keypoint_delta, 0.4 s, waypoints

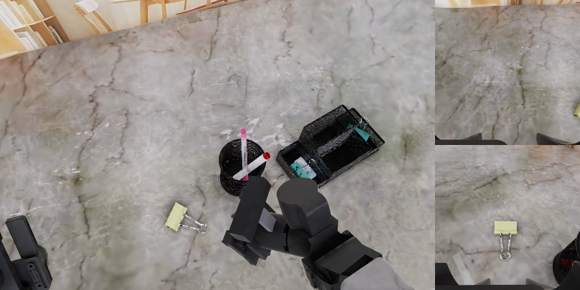R 30 685 157, -78 55 30, 36 1 93, 47. L -282 544 78, -19 70 68, 96 0 27, 74. Camera 742, 0 90 44, 100 0 0

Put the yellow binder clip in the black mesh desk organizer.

R457539507493485513492483504 L500500500500500500500500500
